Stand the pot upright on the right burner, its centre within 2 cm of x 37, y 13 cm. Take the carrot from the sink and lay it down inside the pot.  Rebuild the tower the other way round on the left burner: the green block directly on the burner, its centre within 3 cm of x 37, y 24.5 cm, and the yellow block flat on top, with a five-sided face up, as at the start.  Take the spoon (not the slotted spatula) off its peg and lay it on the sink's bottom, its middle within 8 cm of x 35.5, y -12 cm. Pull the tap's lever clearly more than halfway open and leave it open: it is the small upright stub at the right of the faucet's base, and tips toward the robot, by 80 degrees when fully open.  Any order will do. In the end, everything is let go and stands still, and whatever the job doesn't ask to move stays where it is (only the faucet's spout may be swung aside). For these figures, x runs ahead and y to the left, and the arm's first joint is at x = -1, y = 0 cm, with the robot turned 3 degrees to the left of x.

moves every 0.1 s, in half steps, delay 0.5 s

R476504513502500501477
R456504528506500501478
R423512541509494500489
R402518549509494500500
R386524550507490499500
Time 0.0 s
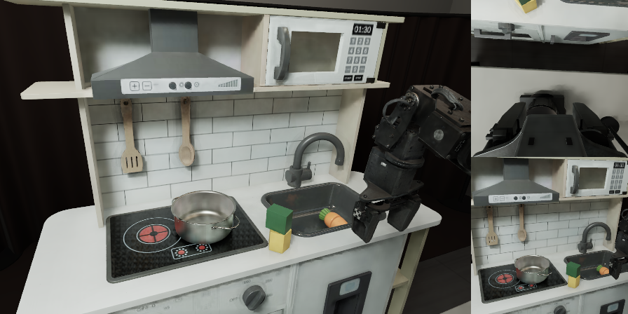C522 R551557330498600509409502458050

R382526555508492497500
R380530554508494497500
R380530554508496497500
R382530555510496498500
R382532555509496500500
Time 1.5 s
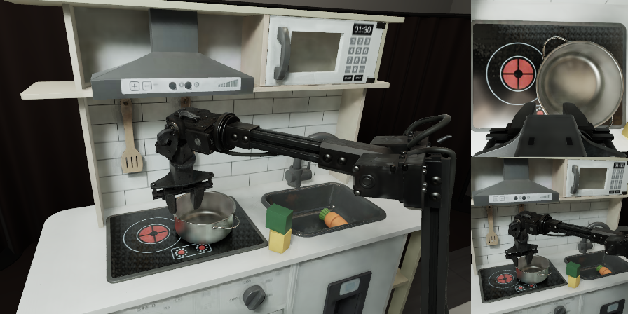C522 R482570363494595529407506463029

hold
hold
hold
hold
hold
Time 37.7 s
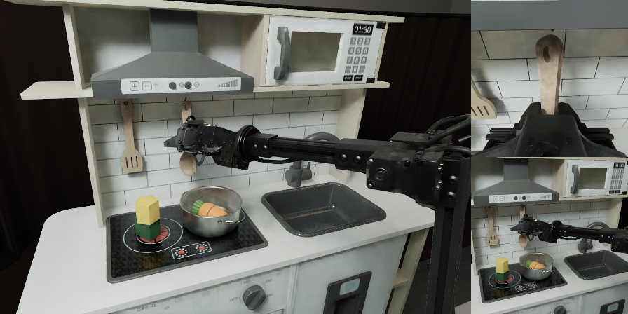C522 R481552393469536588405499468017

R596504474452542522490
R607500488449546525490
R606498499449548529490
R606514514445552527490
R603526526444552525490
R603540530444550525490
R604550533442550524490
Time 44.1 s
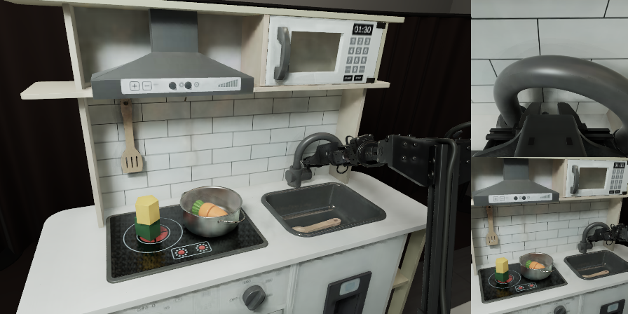C522 R553576430467547582407499464016

R500498500500500500495
R500500500500500500495
R500500500500498500495
R500500500500500500508
hold
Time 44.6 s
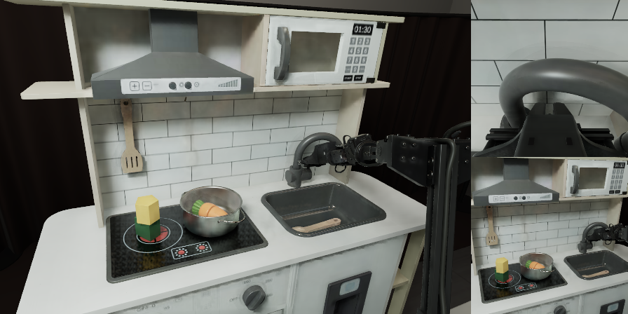C522 R552575430467548581407499463007

hold
hold
hold
R509500486
R518502471
R517508468
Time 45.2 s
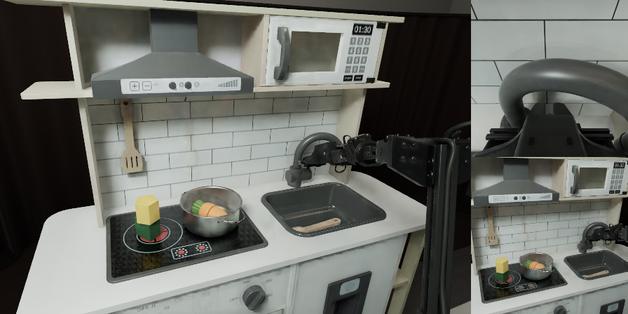C522 R552575430467548581407499463007

R513510467
R511516472
R509522476
R508532479
R508544484495500502500
R505546485494500504500
R504542486495502502500
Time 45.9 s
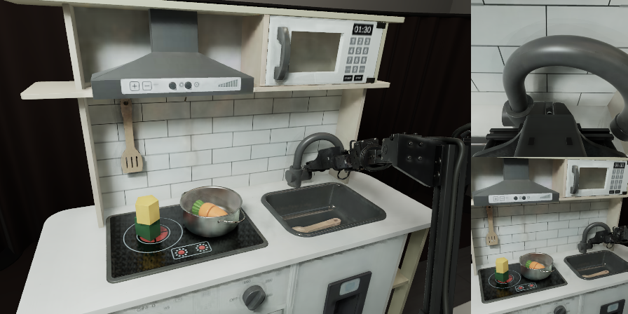C522 R553577425467547582407500462008

R504538486493502501500
R505532489490500502500
R502528490492500503500
R504528491493500501500
R503526493493502501500
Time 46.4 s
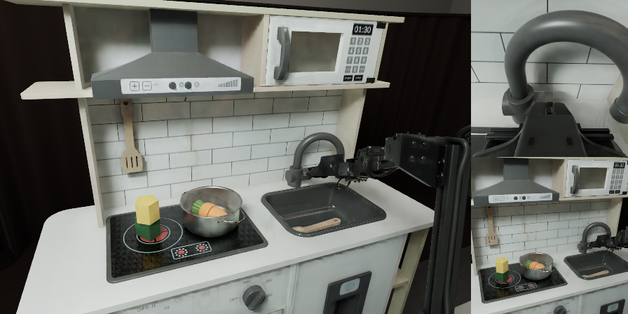C522 R554580423466543584407501462007

R503526493493502501500
R501520494495500502500
R500510496
R499506497
R499506497
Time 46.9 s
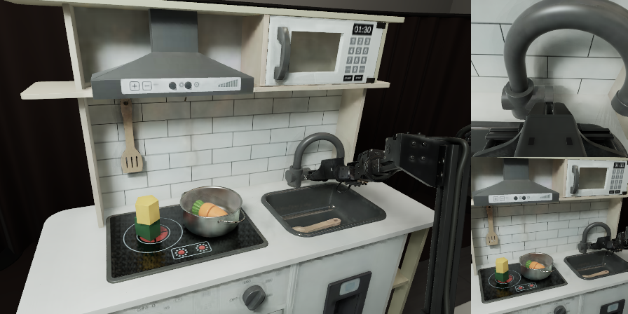C522 R554581423466544583408501462007

R501504498
hold
R499504497498500499515
R500502500498500499515
R500492504503500499508
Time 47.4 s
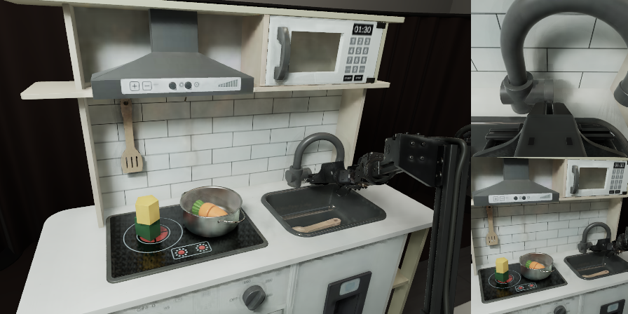C522 R555583422466545583407499462007

R499490506
R499490506
R500492504
R505472489
R511454472
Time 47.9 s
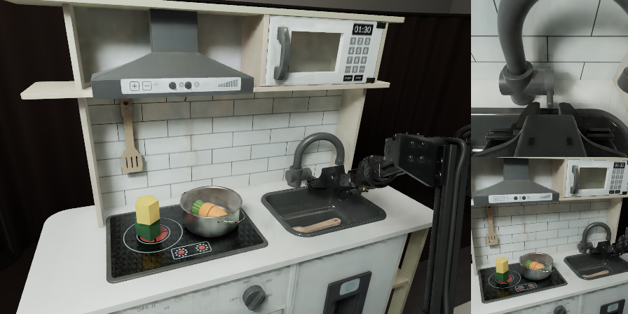C522 R555586421466547581408498462021

R512442464499502497500
R517430464498504495500
R509430471494502493500
R499430478491502491500
R499436479485504489500
R497436479484504488500
R496442476482504492500
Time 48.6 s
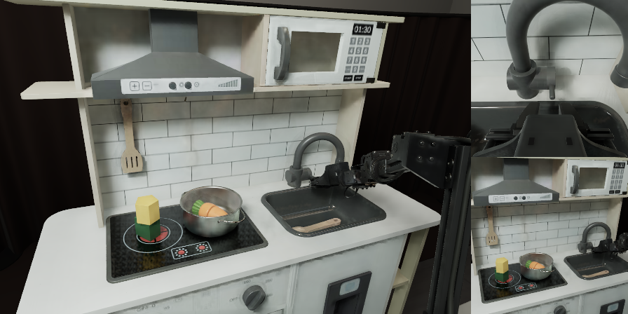C522 R556582416467552579407497463021

R494444475482504492500
R496450480486502491500
R494458484490500493500
R493472490
R494476495
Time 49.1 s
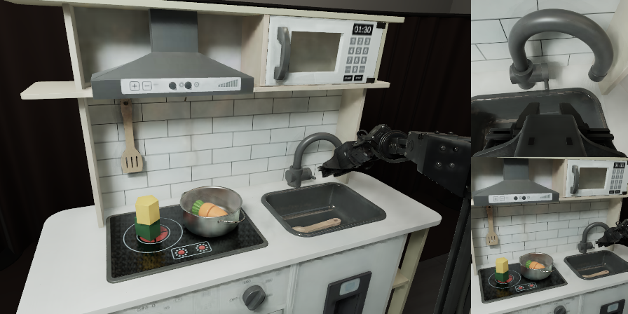C522 R559573410478569569404498471021

R495482496
R495484496
R495482496
R495482496
R495488496
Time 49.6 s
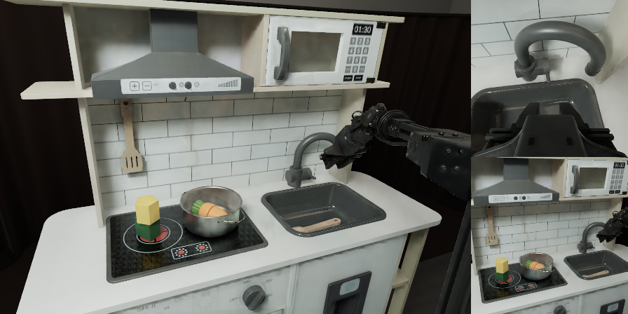C522 R559567407483577561403499474021

R499494497
R501496498
hold
hold
hold
hold
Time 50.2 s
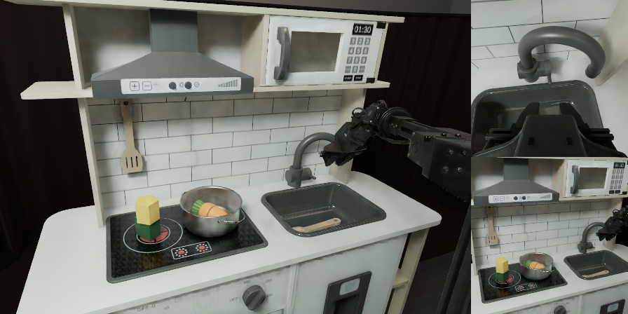C522 R559565406483577562404499474021

hold
hold
hold
hold
hold
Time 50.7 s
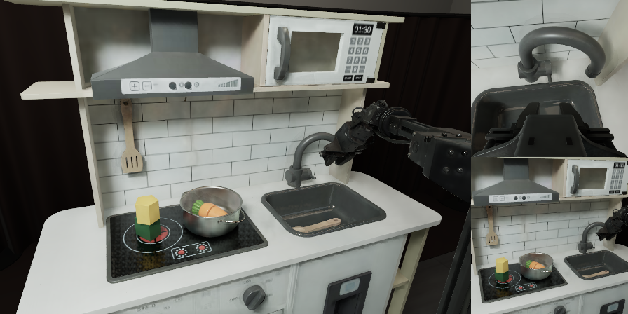C522 R559565406482577562404499474021

hold
hold
hold
hold
hold
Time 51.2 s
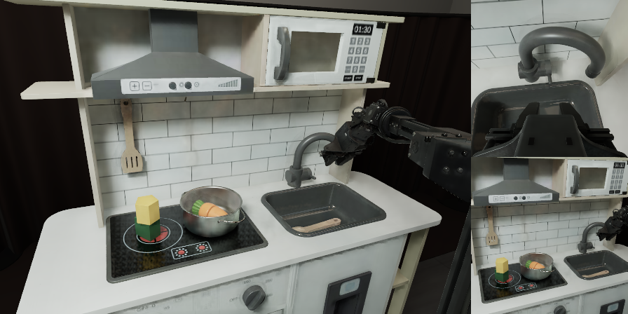C522 R559565406483577562404499474021

done
